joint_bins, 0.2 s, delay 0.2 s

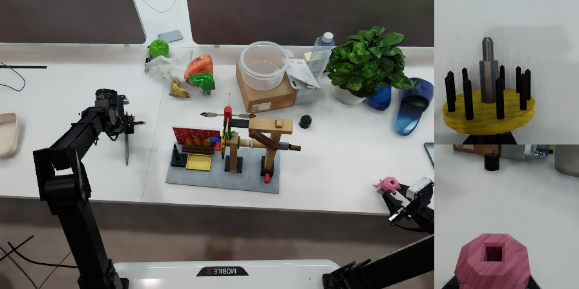R joints -66 123 63 -57 -73 -120, 263 -494 43, 82 50 -27, 52 -85 0, 40. L joints 4 125 93 -32 0 -1, 515 333 27, 42 3 -91, 9 -100 0, 12. Camera -20 -14 863, 48 3 -88, -2 -100 -4

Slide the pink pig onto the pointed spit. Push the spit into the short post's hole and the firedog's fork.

128 115 132 111 128 128 0 128 122 137 113 128 128 0
